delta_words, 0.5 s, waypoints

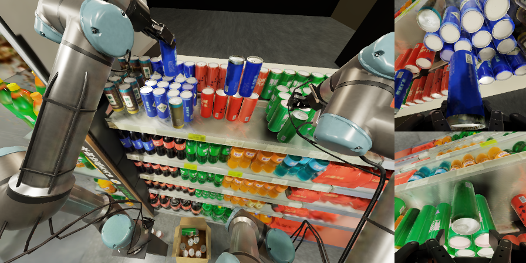R 380 336 401, 24 81 54, -91 -1 42, 73. L -103 184 583, 48 68 56, -76 0 65, 57. Camera 502, 1 75 67, 100 -2 0

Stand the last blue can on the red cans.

R right 0 tipaway 0 close 1 L right 172 down 35 near 33 tipaway 1 cw 26 tipright 1 close 40
